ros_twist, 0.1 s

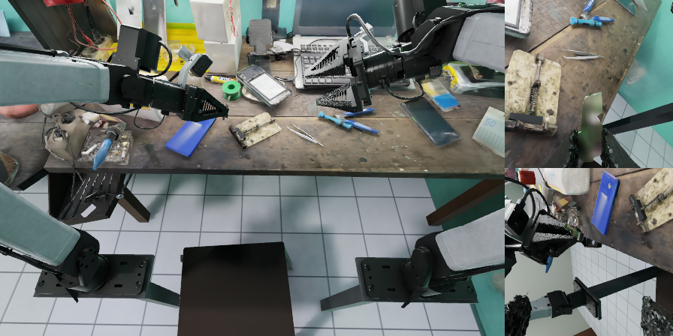R 312 -116 206, 11 87 -48, -7 -47 -88, 72. L 317 74 136, 15 -86 -48, -71 -43 55, 17. Camera -82 0 567, 51 1 -86, 1 -100 0

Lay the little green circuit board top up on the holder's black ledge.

right_twist: {linear: {x: 0.005, y: 0.095, z: -0.039}, angular: {x: 0.50, y: 0.22, z: 0.05}}
right_gripper: {position: 0.072}
left_twist: {linear: {x: -0.002, y: -0.072, z: 0.029}, angular: {x: -0.43, y: -0.29, z: -0.28}}
left_gripper: {position: 0.000}
